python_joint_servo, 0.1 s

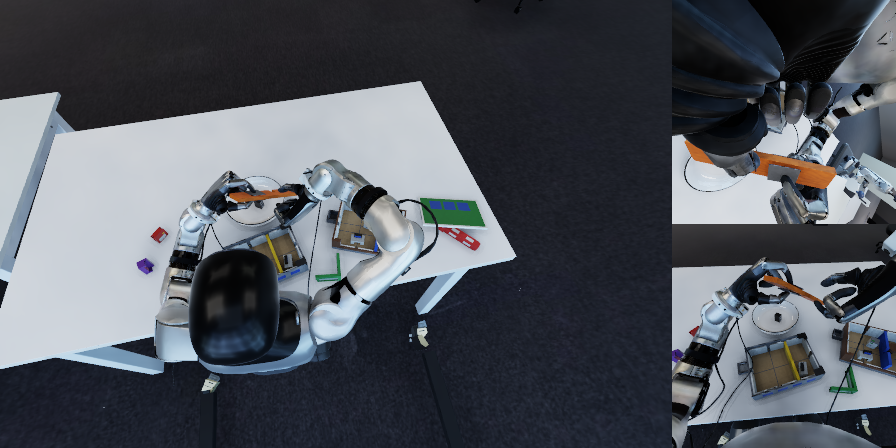R joints -133 -70 130 -7 -112 20 -70, 285 -52 236, 67 71 -22, 54 -26 80, 27, tips -12 -77 133, -12 -117 132, 0 -81 80, 14 -82 76, 29 -85 72. L joints -33 23 -13 16 -9 -43 -25, 298 8 238, -21 -96 -20, 55 -28 79, 13, tips -4 80 131, -8 106 129, 0 80 79, 14 84 74, 31 84 74. Camera -142 -125 831, 50 -6 -87, -14 -99 0
right.servo_j([-2.319, -1.221, 2.264, -0.121, -1.959, 0.346, -1.215])
right.gripper.move(0.027)
right.move_thumb(-0.012, -0.077, 0.133)
right.move_index(-0.012, -0.117, 0.132)
right.move_middle(0.000, -0.081, 0.080)
right.move_ring(0.014, -0.082, 0.076)
right.move_little(0.029, -0.085, 0.072)
left.servo_j([-0.570, 0.401, -0.226, 0.274, -0.149, -0.752, -0.440])
left.gripper.move(0.013)
left.move_thumb(-0.004, 0.080, 0.131)
left.move_index(-0.008, 0.106, 0.129)
left.move_middle(0.000, 0.080, 0.079)
left.move_ring(0.014, 0.084, 0.074)
left.move_little(0.031, 0.084, 0.074)

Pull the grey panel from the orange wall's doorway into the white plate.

right.servo_j([-2.313, -1.219, 2.320, -0.123, -1.961, 0.377, -1.203])
right.gripper.move(0.030)
right.move_thumb(-0.012, -0.078, 0.133)
right.move_index(-0.012, -0.116, 0.131)
left.gripper.move(0.000)
left.move_thumb(-0.004, 0.079, 0.131)
